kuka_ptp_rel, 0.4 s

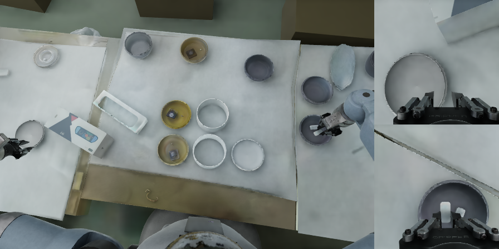R joints 14 30 -64 69 -10 18 -64, 494 -454 75, 0 0 -100, 87 50 0, 16. L joints 140 12 -43 -46 -68 -19 35, 314 791 59, 36 3 -93, -61 -75 -26, 30. Camera 142 13 1132, 30 8 -95, 11 -99 -5

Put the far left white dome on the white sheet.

R: PTP_REL {A1 -0.29, A2 -0.75, A3 -0.08, A4 5.47, A5 0.44, A6 -5.75, A7 -0.53}
R: GRIP(0.0)
L: PTP_REL {A1 5.59, A2 2.09, A3 -1.54, A4 1.69, A5 -3.82, A6 -1.45, A7 -0.59}
L: GRIP(30.6)
